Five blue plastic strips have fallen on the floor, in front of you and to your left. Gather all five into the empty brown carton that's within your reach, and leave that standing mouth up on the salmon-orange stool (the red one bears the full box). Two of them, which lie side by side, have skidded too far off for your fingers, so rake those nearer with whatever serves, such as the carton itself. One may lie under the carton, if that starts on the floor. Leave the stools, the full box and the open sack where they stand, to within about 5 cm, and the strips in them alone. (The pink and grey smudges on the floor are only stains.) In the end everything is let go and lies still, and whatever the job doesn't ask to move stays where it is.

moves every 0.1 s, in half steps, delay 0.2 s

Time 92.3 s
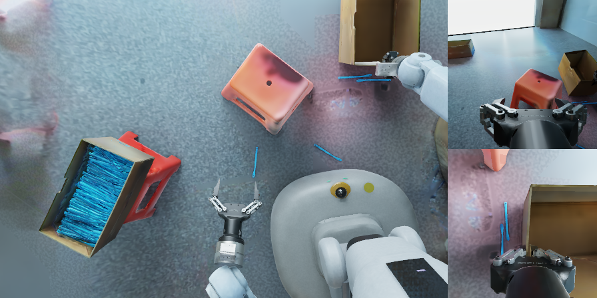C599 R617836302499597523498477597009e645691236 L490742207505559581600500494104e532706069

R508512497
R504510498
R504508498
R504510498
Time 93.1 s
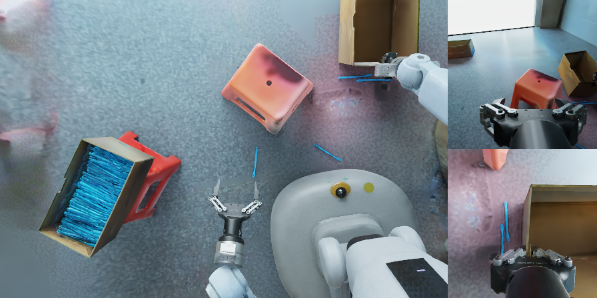C599 R617839302498597523498477597009e644694234 L490742207505559581600500494104e532706069

R504508496
R504504498
R504502498
R504502498
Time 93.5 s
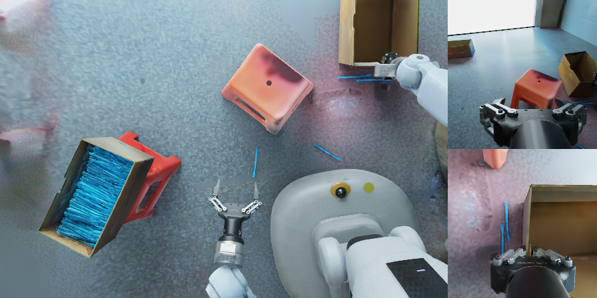C599 R617840302498597523498477597009e643696234 L490742207505559581600500494104e532706069

R504502498
R504502498e507508495
Re507506495
R502502498
R504500498
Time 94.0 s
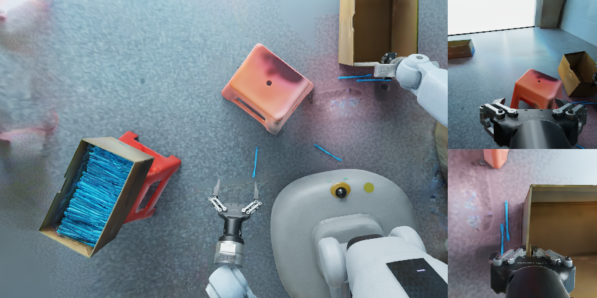C599 R617840302498597523498477597009e643696233 L490742207505559581600500494104e532706069

hold
hold
hold
hold
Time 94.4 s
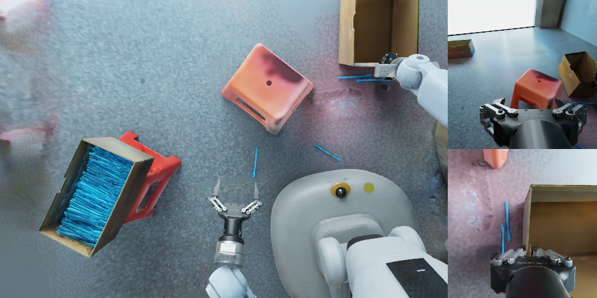C599 R618840301499597523498477597009e644696233 L490742207505559581600500494104e532706069

hold
hold
R501502488
R500502476
R499500470
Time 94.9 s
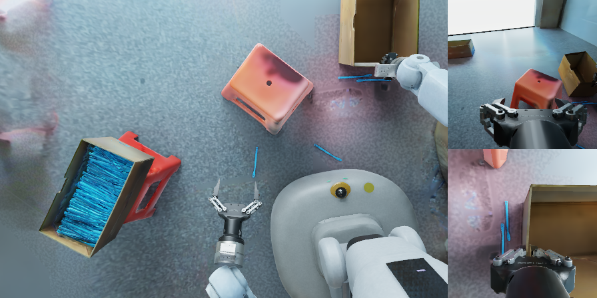C599 R618840301499597523498477597009e645696234 L490742207505559581600500494104e532706069

R495500465
R493500467496498502492
R493500469
R497500470
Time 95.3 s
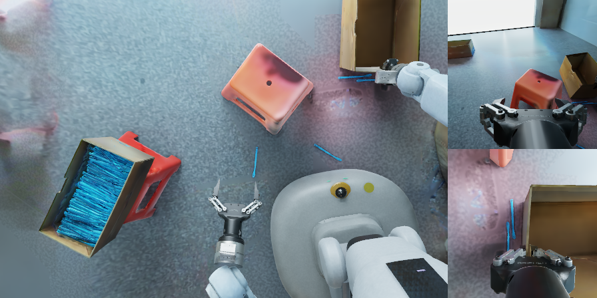C599 R619840295499597523498477597009e649693234 L490742207505559581600500494104e532706069

R499502468
R497502466e526500496
R495500465e525500494
R495502467
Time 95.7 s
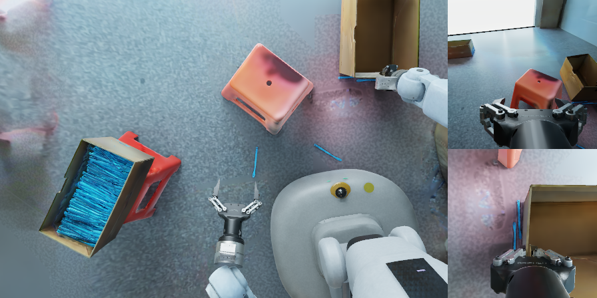C599 R619840290499597522498478597009e653692235 L490742207505559581600500494104e532706069

R495500467
R497500466
R495500465
R495500467498500500492
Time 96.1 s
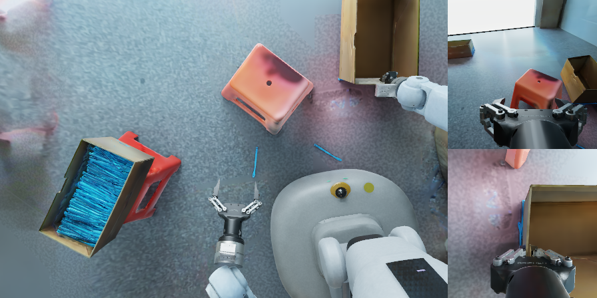C599 R620840284499598522498478597009e658691234 L490742207505559581600500494104e532706069

R495500467
R497500468
R497500468
R497500468498500502492
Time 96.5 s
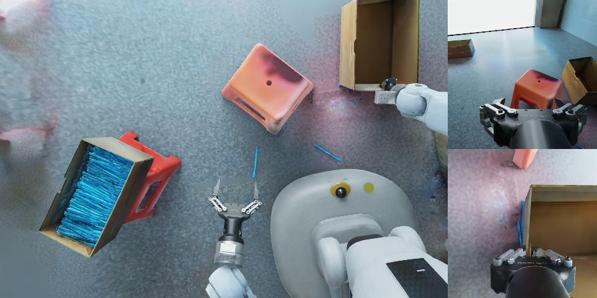C599 R620840278499598522498478598009e660691234 L490742207505559581600500494104e532706069

R497500470
R499500470
R497500470e502492504
R497500468e500492504
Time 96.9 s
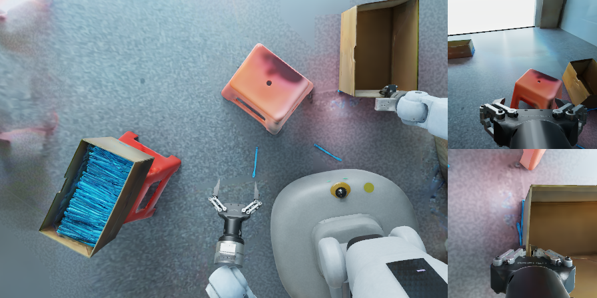C599 R620840272499598521498479598009e663690233 L490742207505559581600500494104e532706069

R497500468498498500492
R497500470
R501500470
R501500468
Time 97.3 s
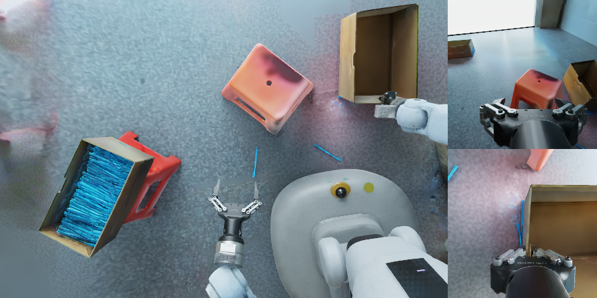C599 R620840266499598520498480598009e664689233 L490742207505559581600500494104e532706069

R499500466
R497500468498500500492e495492506
R497500470e491490507
R497500472
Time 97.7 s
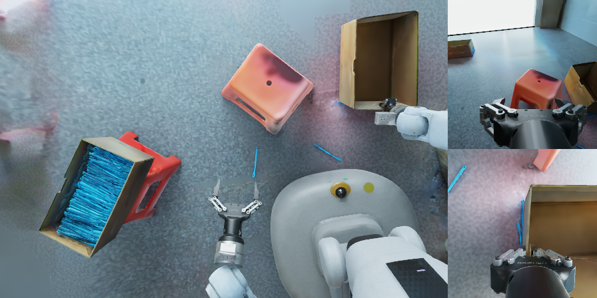C599 R621840260500598520499480598009e666689233 L490742207505559581600500494104e532706069

R495500469
R499500468
R501500468498500500492
R499500470e493492507
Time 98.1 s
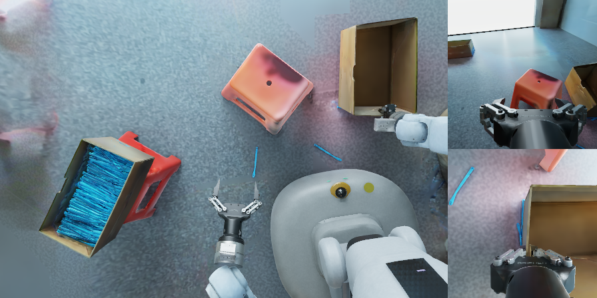C599 R620840255499598520498480598009e666688233 L490742207505559581600500494104e532706069

R499500470e489490509
R499500470
R497500468
R497500468498500502492
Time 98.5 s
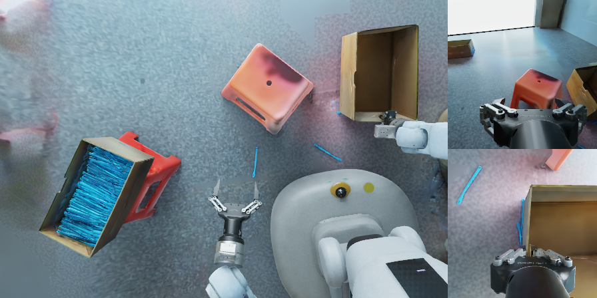C599 R621840249500598519498481598009e666687234 L490742207505559581600500494104e532706069

R501500468
R501500470e487492507
R501500468e483492510
R497498468
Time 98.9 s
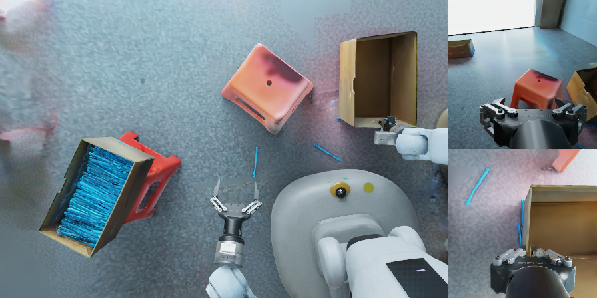C599 R621840244499598519499481598009e667687233 L490742207505559581600500494104e532706069

R497498468498498500492
R499500470
R503502470
R503500468e485496507
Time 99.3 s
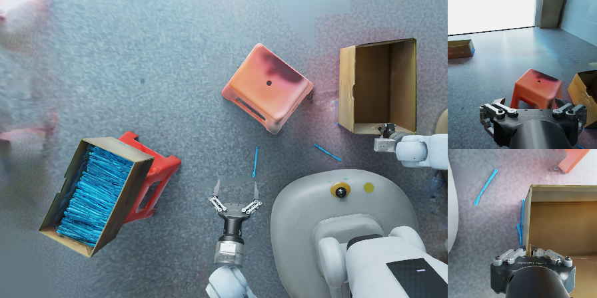C599 R621840237499598518498482598009e665687234 L490742207505559581600500494104e532706069

R501500466e481494508
R497498470
R497498472
R499500468498500502492
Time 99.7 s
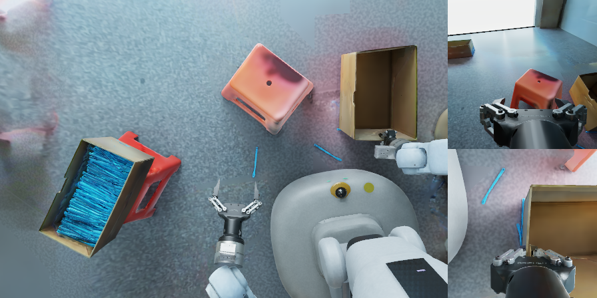C599 R622840231499598518498482598009e663687235 L490742207505559581600500494104e532706069

R501502466e486498505
R500500480e477494510
R496486498
R497476510
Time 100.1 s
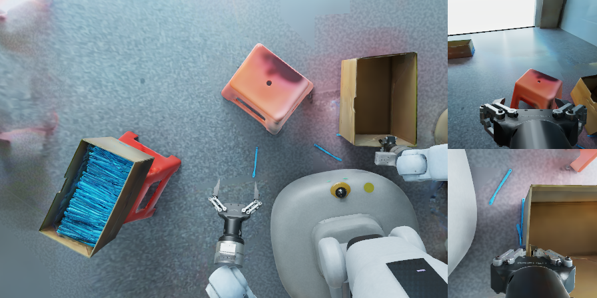C599 R622840226499599517498483599009e663686235 L490742207505559581600500494104e532706069

R497470514
R499480508
R499480506e483474514
R501476506e478468518
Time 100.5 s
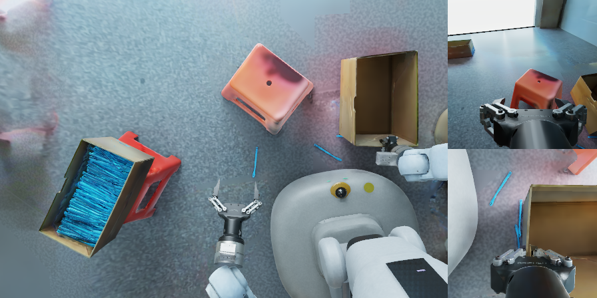C599 R621836227499599517498483599009e662683237 L490742207505559581600500494104e532706069

R495470514
R495470514
R499470510
R501472508
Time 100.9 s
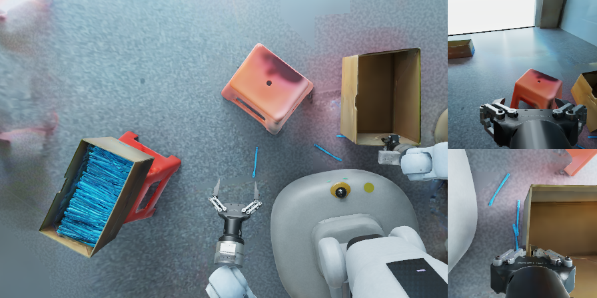C599 R621831229499599517498483599009e660678239 L490742207505559581600500494104e532706069

R499472508e485466513
R499478506e477470514
R495488506
R498496502
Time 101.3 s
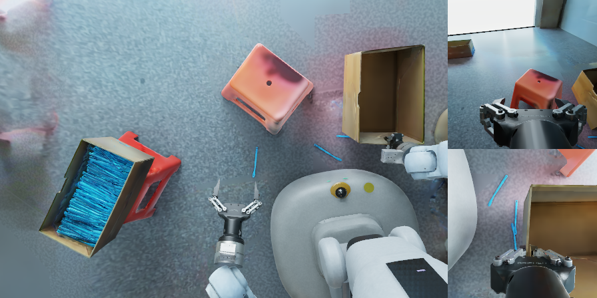C599 R622825231499599517498483599009e660672241 L490742207505559581600500494104e532706069

hold
hold
hold
R497492506496496500492 L499510494498500500460
R497484510494494497492 L497520488496500502460
